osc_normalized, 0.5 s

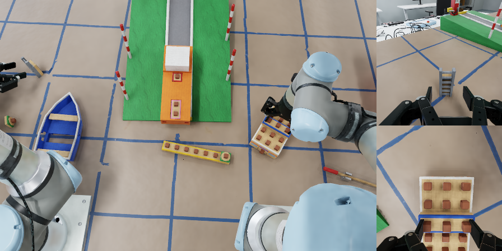R 365 -325 67, -3 2 -100, -50 -86 0, 78. L 520 553 73, 67 -54 -50, -63 -78 0, 59. Camera -4 -44 900, 39 1 -92, 5 -100 1

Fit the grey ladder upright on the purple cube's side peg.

[0.000, 0.000, 0.000, 0.000, 0.000, 0.000, 0.13, 0.062, -0.052, -0.046, 0.000, 0.000, 0.000, -0.35]
